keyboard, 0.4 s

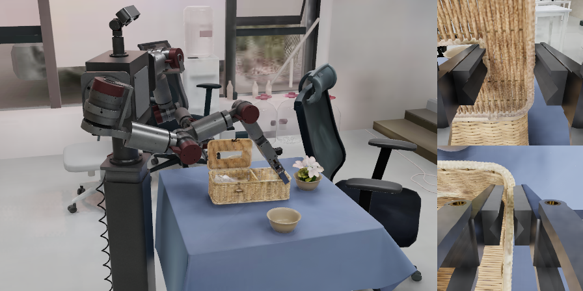R 255 763 1711, 51 85 14, 25 0 -97, 8. L -25 694 1772, 26 10 -96, -97 4 -25, 37. Camera 857, 0 34 94, 100 0 0

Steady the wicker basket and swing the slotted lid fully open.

R> x8 L> a4 f1 w10 k7 l2 x2
